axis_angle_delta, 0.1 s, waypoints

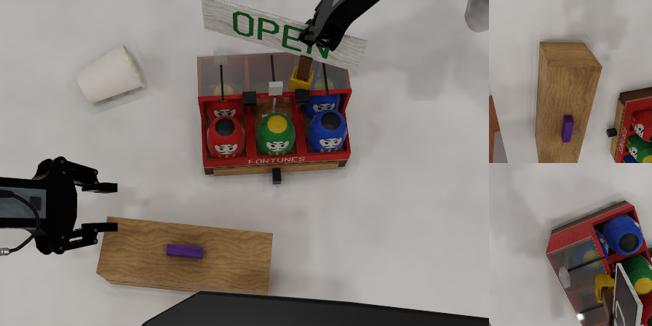R 463 -84 229, 16 37 -92, -92 40 0, 4. L 276 152 223, 15 -61 -78, 97 -5 22, 33. Camera 105 21 764, 36 -3 -93, -8 -100 0

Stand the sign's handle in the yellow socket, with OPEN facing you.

right position: 0.0 0.0 -1.0; rotation: 0.91 -0.32 0.26 0.8; gripper: 0.0
left position: 0.1 0.0 0.0; rotation: -0.82 -0.24 -0.53 0.3; gripper: 3.4
